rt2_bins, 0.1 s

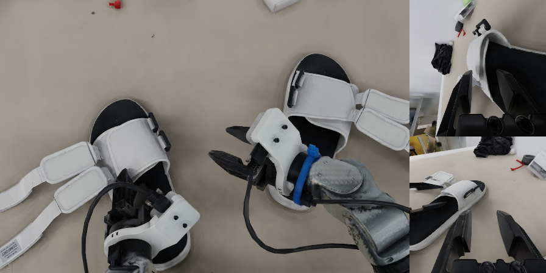R 352 -22 91, 56 75 -34, 80 -60 -1, 36. L 323 104 52, 94 1 -33, -28 -50 -82, 32. Camera 83 28 661, 45 -4 -89, -8 -100 0

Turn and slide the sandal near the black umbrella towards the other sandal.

0 128 128 128 128 128 128 147 125 128 129 127 128 129 156
